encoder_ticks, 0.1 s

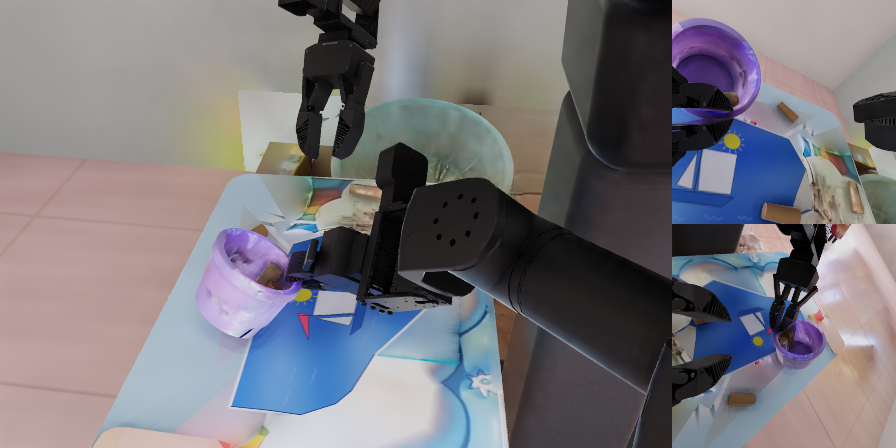R joints -55 -71 90 -116 -58 25 24, 311 -145 150, 4 68 -73, 89 -37 -29, 39. L joints 10 31 -47 -112 -34 29 -7, 321 8 62, 64 -49 -60, -76 -29 -58, 7. Camera 189 621 587, 11 -80 -58, -99 -14 0
1426,1239,3074,723,1392,2331,2319,39,2167,2403,1508,776,1663,2373,1964,7

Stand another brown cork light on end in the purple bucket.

1476,1218,3114,823,1543,2111,2453,41,2167,2403,1508,776,1663,2373,1964,0
